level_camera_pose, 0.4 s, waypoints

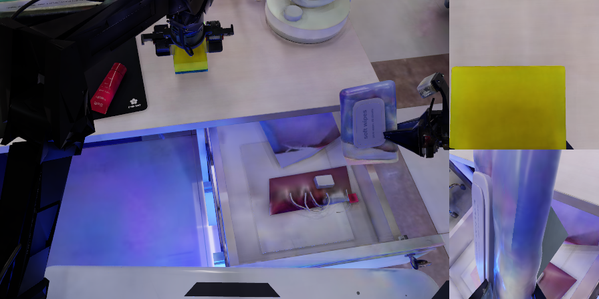R 312 562 360, -77 55 33, 59 41 69, 25. L -73 538 549, -6 90 44, 99 1 12, 58. Camera 616, 0 87 50, 100 0 0
R578640340423555533559541569025 L482634387494590544599501512058

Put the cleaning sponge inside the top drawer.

R578640340423555533559541569000 L492638351486590541596502529047
